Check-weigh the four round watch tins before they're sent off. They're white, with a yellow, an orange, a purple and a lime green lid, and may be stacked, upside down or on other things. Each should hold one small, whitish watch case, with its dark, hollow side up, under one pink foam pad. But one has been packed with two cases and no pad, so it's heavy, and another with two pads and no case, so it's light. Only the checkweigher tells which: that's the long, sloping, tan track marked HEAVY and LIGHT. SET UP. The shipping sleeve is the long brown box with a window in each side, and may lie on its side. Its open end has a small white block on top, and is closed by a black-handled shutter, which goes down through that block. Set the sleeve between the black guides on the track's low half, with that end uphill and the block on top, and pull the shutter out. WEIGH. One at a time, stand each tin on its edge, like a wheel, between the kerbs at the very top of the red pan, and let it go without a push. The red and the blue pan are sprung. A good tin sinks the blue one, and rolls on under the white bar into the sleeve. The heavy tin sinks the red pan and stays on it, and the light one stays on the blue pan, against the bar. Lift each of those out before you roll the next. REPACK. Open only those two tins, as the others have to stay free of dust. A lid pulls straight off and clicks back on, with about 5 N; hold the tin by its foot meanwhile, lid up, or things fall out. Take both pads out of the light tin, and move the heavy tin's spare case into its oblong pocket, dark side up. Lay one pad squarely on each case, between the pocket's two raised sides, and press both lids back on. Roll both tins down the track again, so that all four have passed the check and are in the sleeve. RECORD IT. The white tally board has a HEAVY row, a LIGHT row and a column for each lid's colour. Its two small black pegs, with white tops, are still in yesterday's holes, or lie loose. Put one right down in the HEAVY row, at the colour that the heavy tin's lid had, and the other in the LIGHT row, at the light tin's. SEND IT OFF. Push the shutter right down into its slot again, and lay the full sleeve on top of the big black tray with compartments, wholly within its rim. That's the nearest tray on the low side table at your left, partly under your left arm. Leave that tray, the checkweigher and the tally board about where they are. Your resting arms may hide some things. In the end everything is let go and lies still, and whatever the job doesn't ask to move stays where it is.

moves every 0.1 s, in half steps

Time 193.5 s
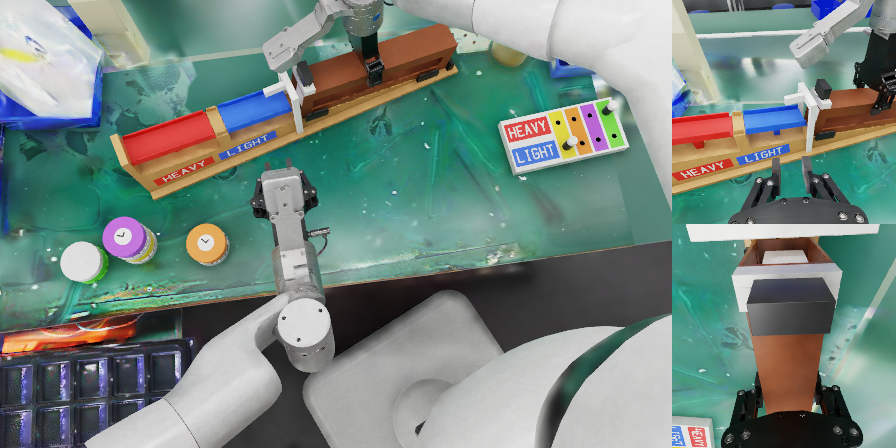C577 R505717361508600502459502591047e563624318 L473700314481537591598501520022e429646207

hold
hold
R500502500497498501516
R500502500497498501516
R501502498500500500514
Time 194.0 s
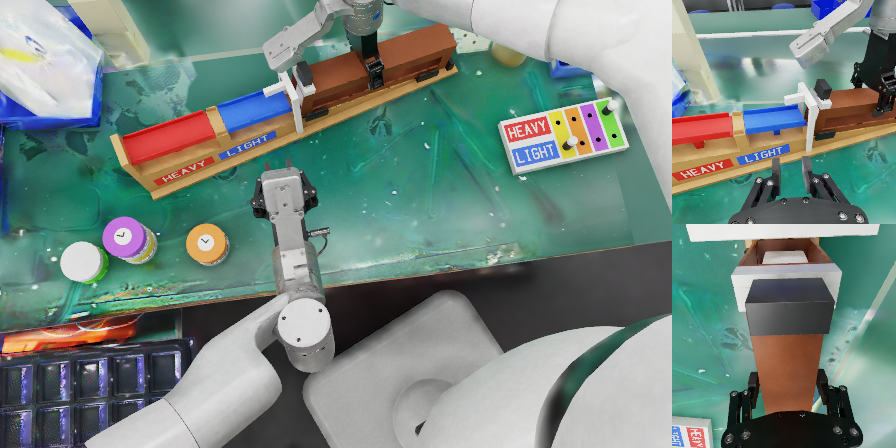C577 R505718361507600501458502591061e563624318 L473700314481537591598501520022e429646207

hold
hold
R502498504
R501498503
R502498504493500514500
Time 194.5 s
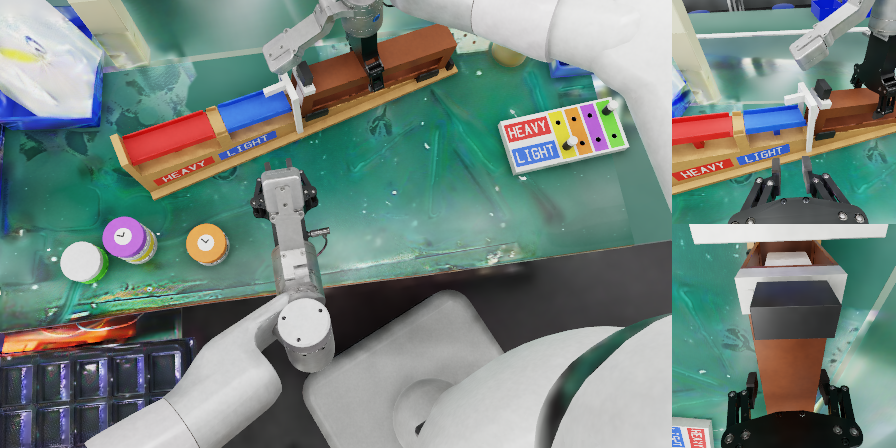C577 R505718361505600500457502590063e565624318 L473700314481537591598501520022e429646207

R507500504486500529500
R516502508485504533500
R516504505484504535500
R515506503483502534500
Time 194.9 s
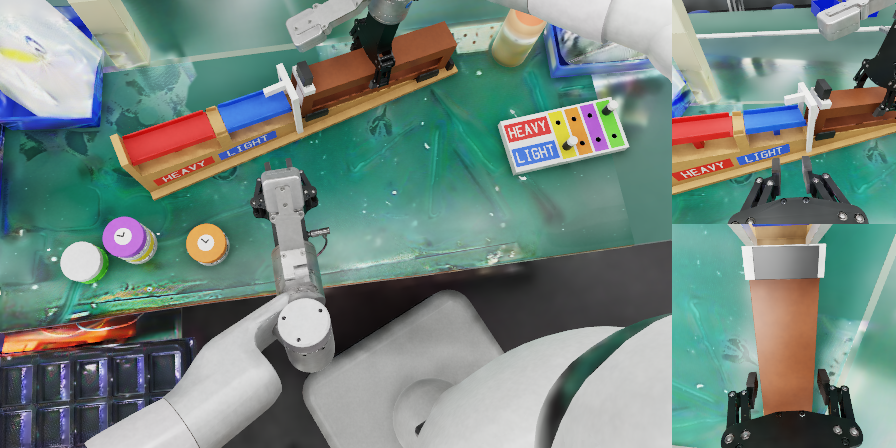C577 R506717362481598490457501590063e579626323 L473700314481537591598501520022e429646208

R517506504483502534500
R515508503483502534500 L514496519498494503500
R517508504484502532500 L529492540497488508500
R516510505485504531500 L547488557499488509500
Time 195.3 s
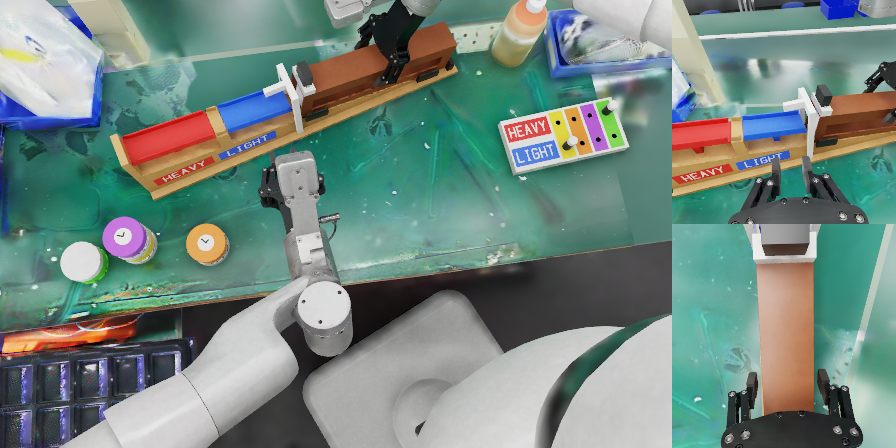C577 R507717362458588479457501590063e590631324 L475700319474537589596505527022e432649216

R514508504486504529500 L547490560497488508500
R512510503490502520500 L539492547498492503500e538532558
R512510503490502520500 L533492548499494504500e539534550
R507506500489500521500 L526498548498490506500
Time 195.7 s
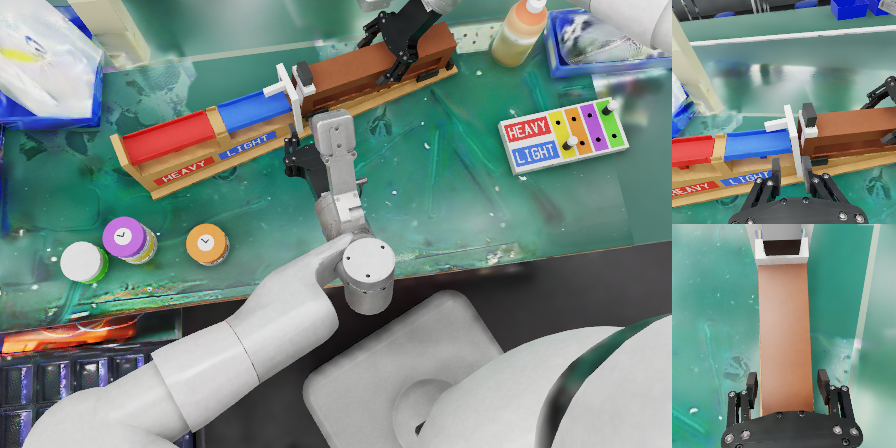C577 R509717363443577472457501590063e595636324 L482698329466537586594510533022e440654229

R513510502490502520500 L531496547499492504500
R507508500493502510500 L520496528
R507508500496502502473 L509500523498496503500
R500504500499500502473 L502504525498494503500
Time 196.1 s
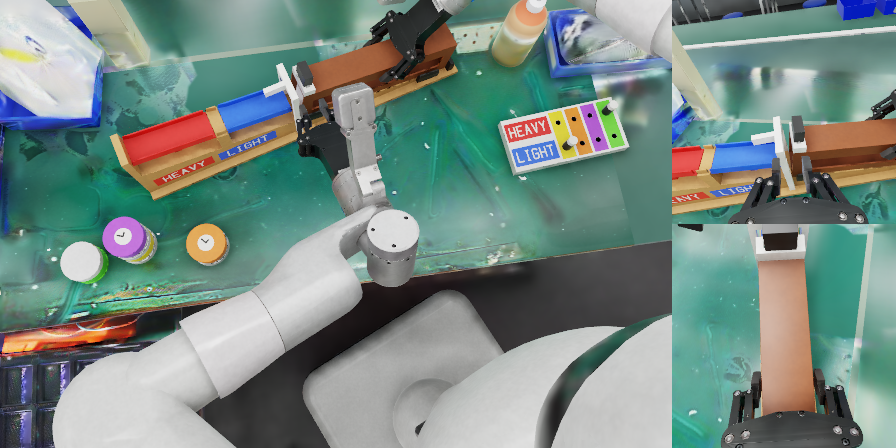C577 R510718363437572470458501591051e596639323 L485698336461537585592512537022e446656237

R499504497500500500482 L507502526499496502500e523520515
R501504498500500500489 L504502519499496502500e521522509
R500504500500500500489 L505504515
R498504499500500500489 L505500515499498502500
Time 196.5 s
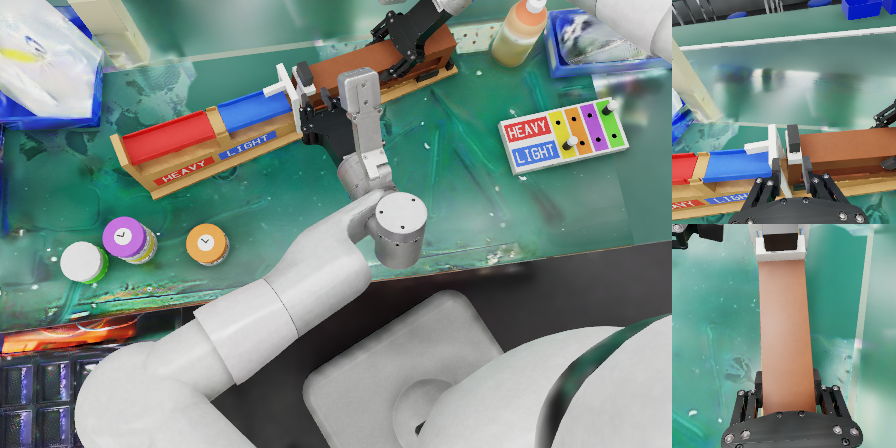C577 R510718363437572470458501591047e596640323 L485698340459537583591514539022e449659239

L505500515499496502500
L506500513
L506502513499498502500
Re494490501 L505502508
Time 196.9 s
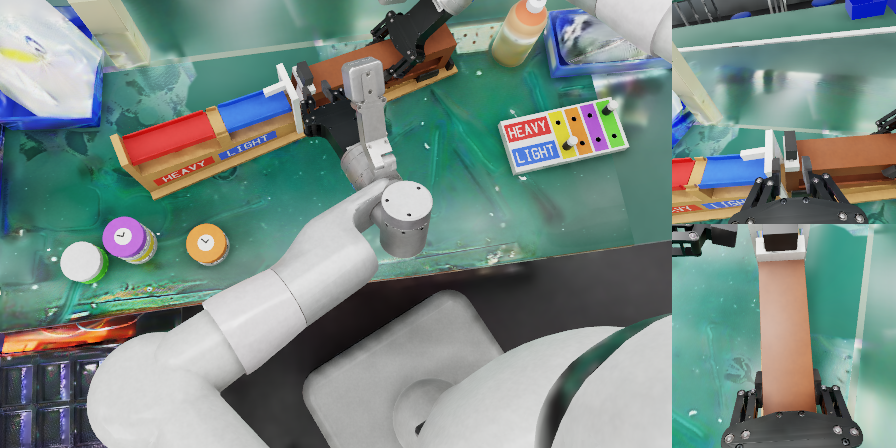C577 R510718363437571470458501591047e596640323 L486699342457537582590515540022e452659241

Re494490501 L503500502e507512497
Le503512495
hold
hold
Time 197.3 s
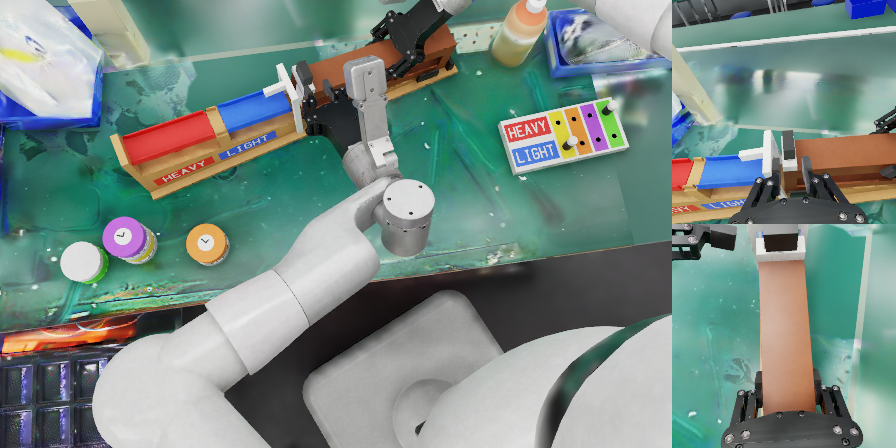C577 R510718363437571470458501591047e595638323 L486699343457537582590515540022e452661241

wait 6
L495506511
L487510523500498500500
L479518539
L477522550
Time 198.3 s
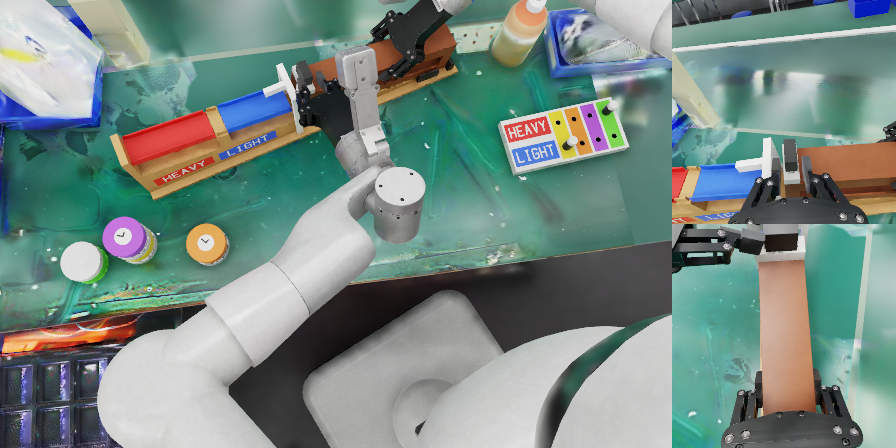C577 R510718363437571470458501591047e595638323 L483701348456537582590515541022e454661242

L481516536e515518503
L492506519e511520498
L501508506501500498483
L502502501500500500483
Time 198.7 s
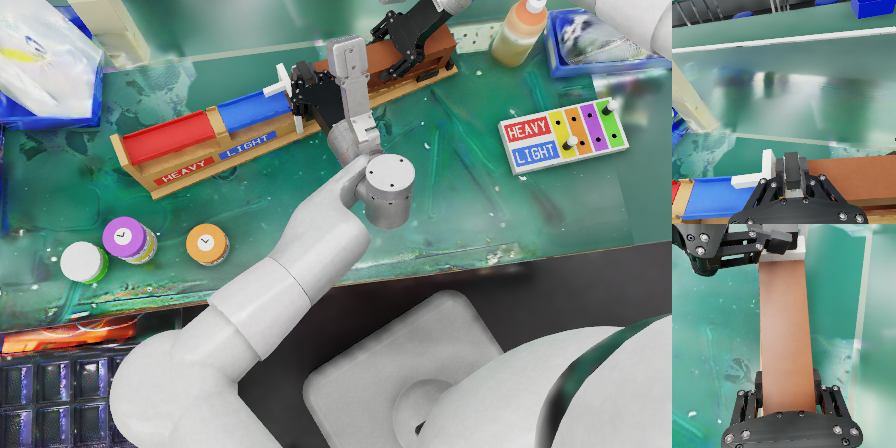C577 R510718363437571470458501591047e595638323 L481703352456537582590515541014e455663242

L503502499500500500490
L503500499500500500493
L503500499500500500493
L502500501500500500493
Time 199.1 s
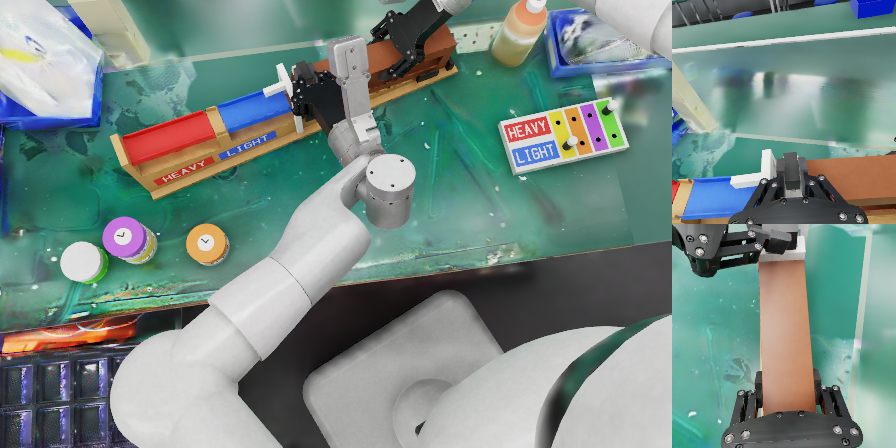C577 R510718363437571470458501591047e595638323 L481703352456537582590515541014e455663242

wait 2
L503490499
L504478501
L505462503
L507452504
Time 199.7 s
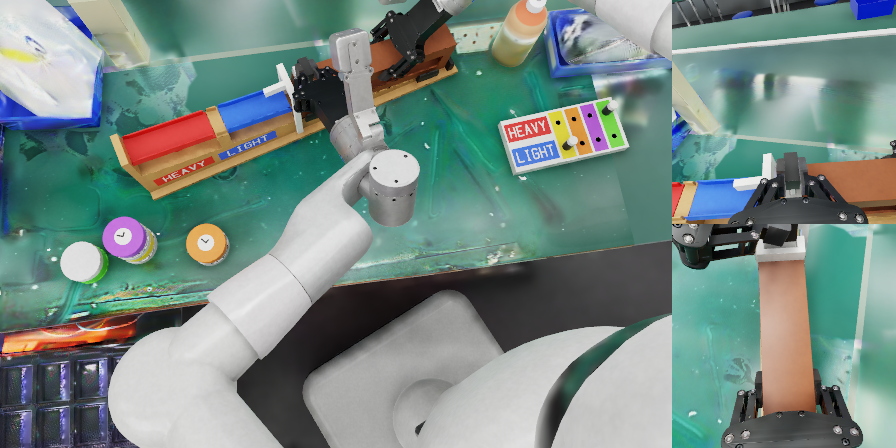C577 R510718363437571470458501591047e595638324 L482699352456537582590516541013e455662243

L507444504
L508440505e502498501
L508436505e503502502
L507440504
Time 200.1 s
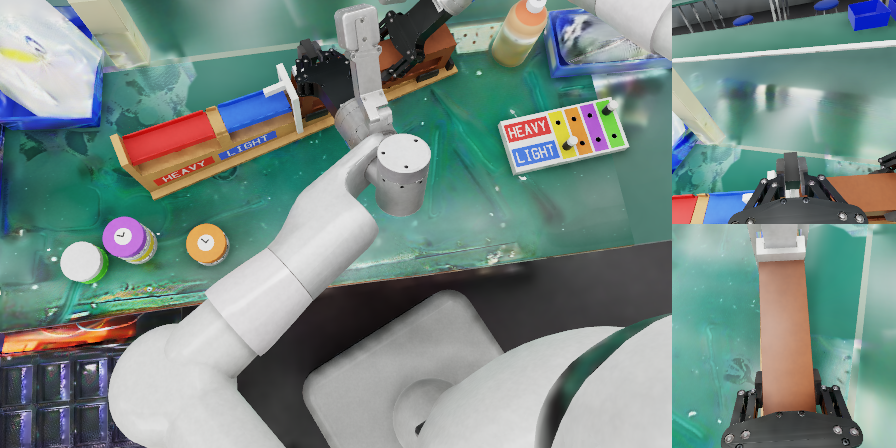C577 R510718363437571470458501591047e595638324 L483688353456537582590516541014e455660244

L508440505
L508434505
L507458504
L502482504e504504501
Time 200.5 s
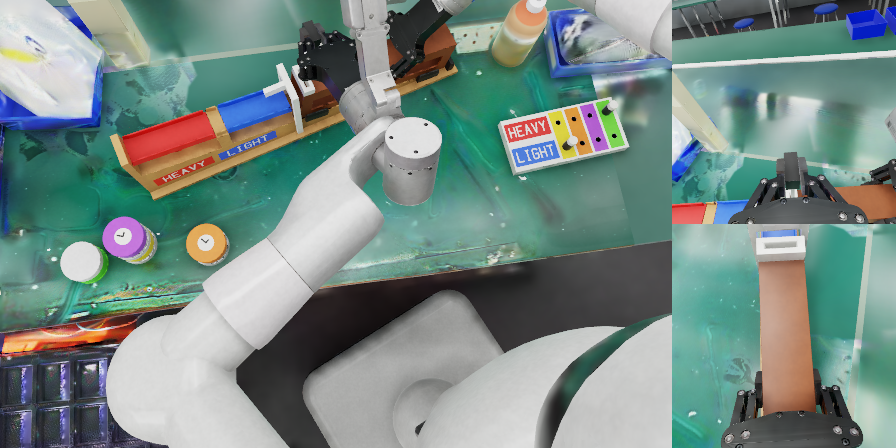C577 R510718363437571470458501591047e595638324 L484678353456537582590516541013e455658245

Le504508498
hold
hold
hold
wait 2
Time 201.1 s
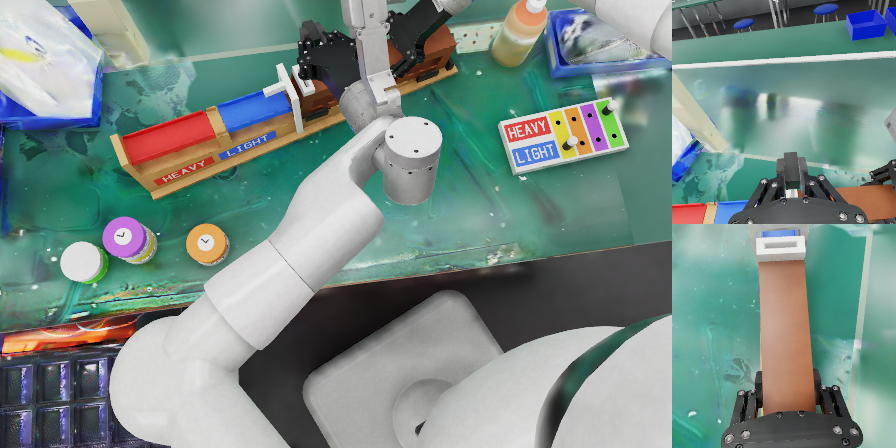C577 R510718363437571470458501591047e595638324 L484678353456537582590515541014e455658245

R501504498501500498517 L483496482488510504490
R501504498501500498517 L468494465473518509490
R507494500500500500514 L447486456472520510490
R513484506 L450482455472520510490
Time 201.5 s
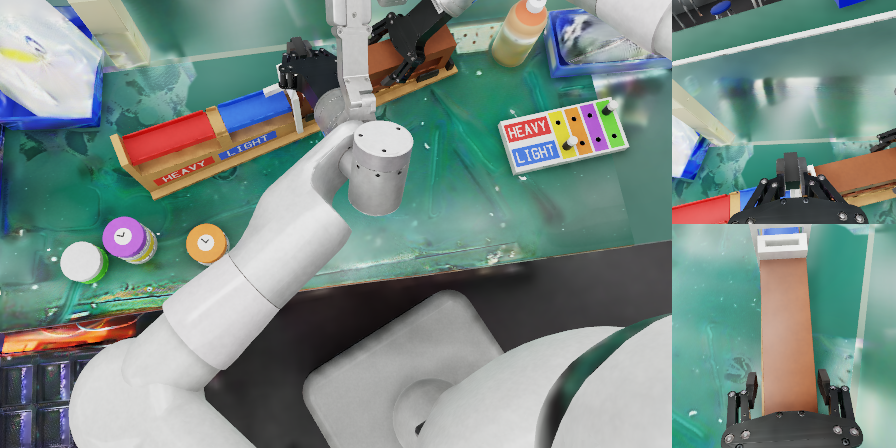C577 R511718363437572470458501591063e596638323 L479679346464550579593527525014e446653239

R523472513 L445486452471520512490
R528464516 L449484454472522510490
R514448500499508509500 L446488455472520510490
R497436479495518518500 L447488456473518511490
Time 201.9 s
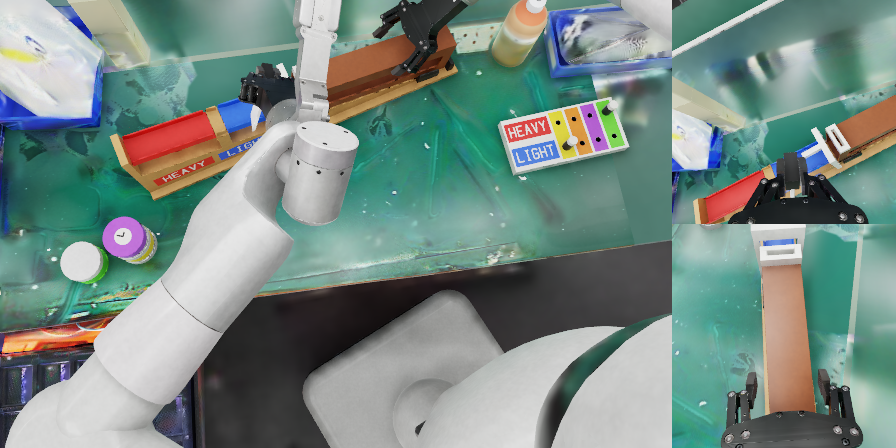C577 R513710364433569472462501592064e603635323 L469678336472565571593537503014e437643230

R496452481496512517500 L465490473484510506490
R488462475497510515507 L470494476485510505490e479444477
R469460460496514517507 L472504470480514506490e480434472
R470458454495514516500 L458498470482512510490
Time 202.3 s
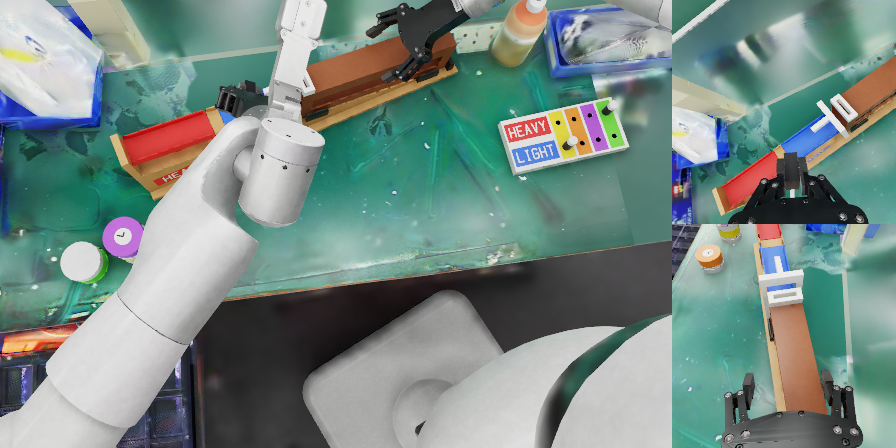C577 R509702357423560477471500596069e614632321 L464677330477573565591540488014e433634225

R469460456496514517500 L464510471480512508490
R464460453497514519500 L464522471478514507490e492460480
R467466452496512517500 L469524475481512507490e494454484
R469470453495514516500 L466524475482512510490
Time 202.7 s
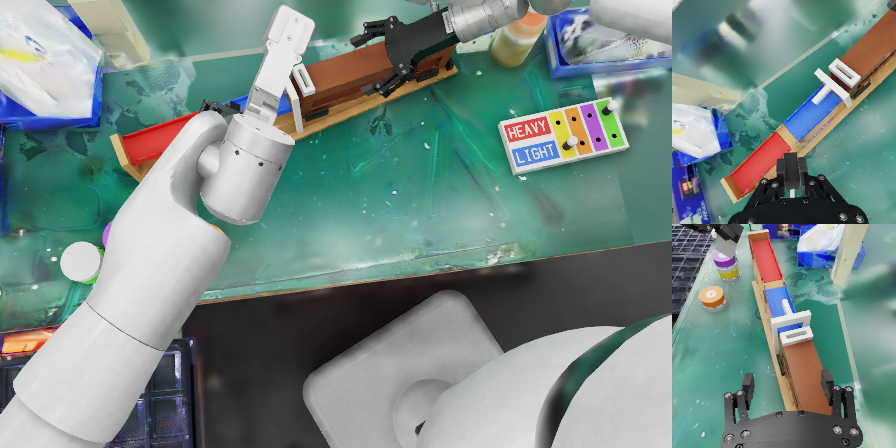C577 R502694349414549485482499598070e621632318 L459682325479580556587541473013e432627222

R464468450493514517500 L472534477477514509490
R467472452495512516500 L474534478478512507490
R483486472497506508500 L475540479476514508490e511446509
R498496489 L475552476472520510490e518432519
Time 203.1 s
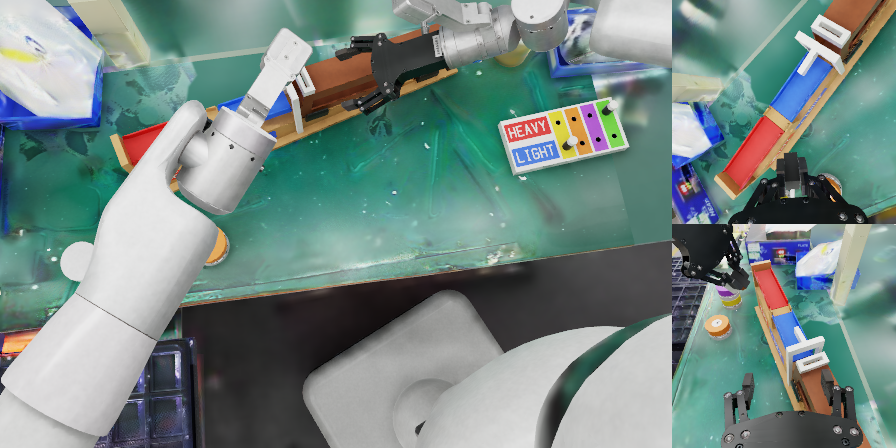C577 R496690342410542489488500599070e624633317 L455691320481588544581539456013e433620224

L471554479470522514490
L473558480468520512490
L476558482470520514490
L476558482470520514490e547460552
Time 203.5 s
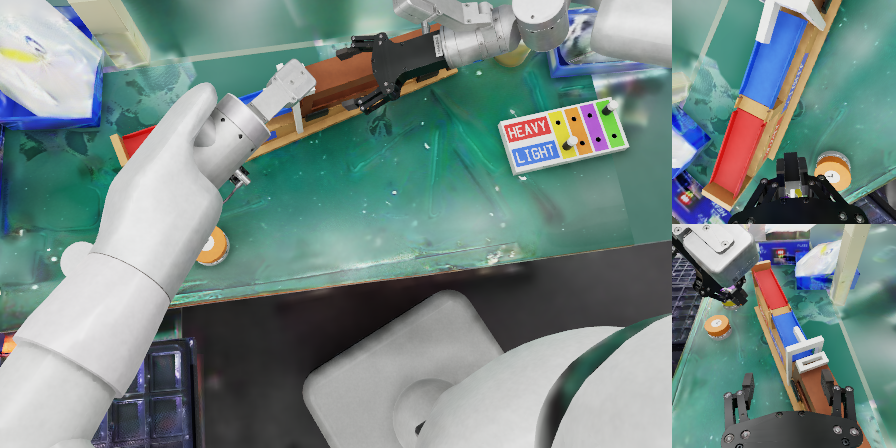C577 R497690342410542489488500599070e624633317 L451703316480594526569533435013e439612231

L479560481468522512490e551470557
L472558484470522514490
L478562483468520512490
L480564482468520512490
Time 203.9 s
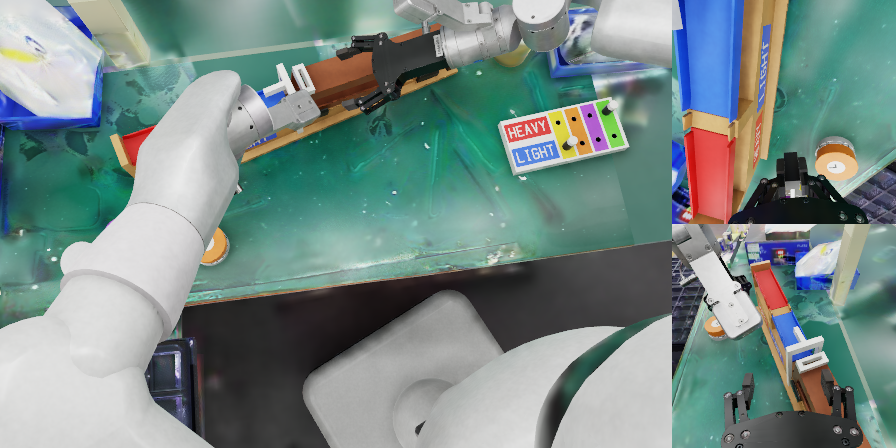C577 R497690342410542490489500599070e624633317 L447715313475596508555521419013e449610243

L484566485469522511490e535548549
L484562485470520509490e524558540
L495544490481510504490
L497534493485510505490
